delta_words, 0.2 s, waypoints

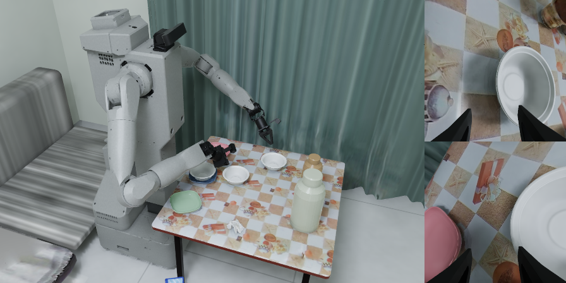R 71 1213 1601, 51 69 52, 26 45 -86, 44. L 326 1215 1767, 44 68 -58, -29 -50 -81, 45. Camera 1303, 0 56 83, 100 0 0

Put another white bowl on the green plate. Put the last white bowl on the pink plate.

R left 9 up 1 near 45 tipaway 2 cw 10 tipleft 1 open 2 L right 0 tipaway 0 open 1
